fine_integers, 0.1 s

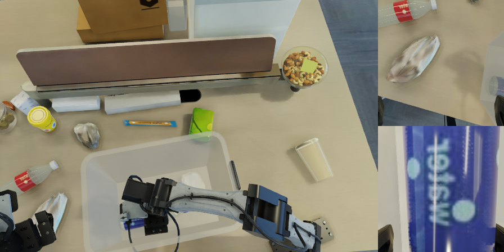R 225 118 35, -11 32 -94, 98 -15 -16, 85. L 269 358 302, 46 1 -89, 1 -100 -1, 98. Camera 112 30 951, 37 -14 -92, -35 -94 0
22500,11780,3509,-21555,-18058,-1782,8502,26852,35767,30197,-30385,-26,-7385,9820

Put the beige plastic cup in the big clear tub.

24458,11894,10895,-21560,-17843,-3008,8622,26858,35762,30207,-30385,-24,-7393,9820
